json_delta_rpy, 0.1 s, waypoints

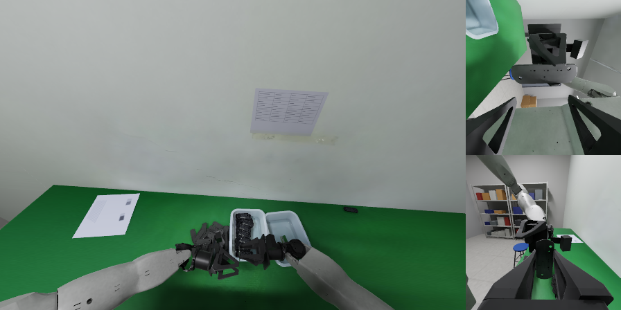R 366 16 332, -6 99 11, 100 6 0, 29. L 321 39 312, -20 -98 3, -1 3 100, 89. Base. Camera 155 60 985, 76 -1 -65, 0 -100 2

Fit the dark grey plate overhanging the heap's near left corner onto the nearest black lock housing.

{"right": {"position": {"x": 0.3, "y": 0.0, "z": 0.0}, "rotation": {"roll": 0.2, "pitch": 0.0, "yaw": 0.1}, "grip": 0.24}, "left": {"position": {"x": -1.8, "y": -3.3, "z": -3.7}, "rotation": {"roll": 0.1, "pitch": 0.8, "yaw": -0.6}, "grip": 1.00}, "base": {"forward": -0.5, "left": 0.2, "turn_left": 0.0}}
